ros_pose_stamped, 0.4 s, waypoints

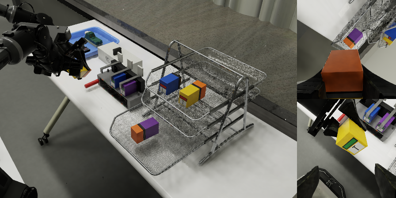R 260 -51 239, 43 42 -80, 70 -72 0, 79. L 340 -3 185, 20 -81 -55, 68 -29 67, 36. Camera 4 -789 704, 49 63 -61, 79 -61 1
right_pose: {position: {x: 0.2600, y: -0.0507, z: 0.2387}, orientation: {x: -0.879, y: -0.357, z: -0.293, w: 0.118}}
right_gripper: {position: 0.0790}
left_pose: {position: {x: 0.3399, y: -0.0026, z: 0.1850}, orientation: {x: 0.798, y: 0.375, z: -0.090, w: 0.463}}
left_gripper: {position: 0.0362}

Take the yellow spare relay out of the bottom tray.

right_pose: {position: {x: 0.2769, y: -0.0444, z: 0.2452}, orientation: {x: -0.795, y: -0.453, z: -0.403, w: 0.001}}
right_gripper: {position: 0.0797}
left_pose: {position: {x: 0.3428, y: -0.0023, z: 0.1961}, orientation: {x: 0.809, y: 0.356, z: -0.059, w: 0.463}}
left_gripper: {position: 0.0204}
